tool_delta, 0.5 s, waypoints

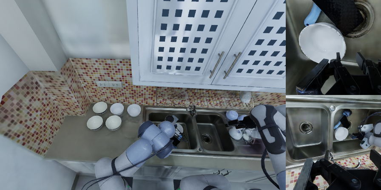R 590 778 415, -32 91 25, -95 -32 -3, 88. L 287 1228 641, 20 94 26, -98 19 5, 40. Camera 1345, 0 74 67, 100 0 0

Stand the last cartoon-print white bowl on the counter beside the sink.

R500500500 L501500578501500500499
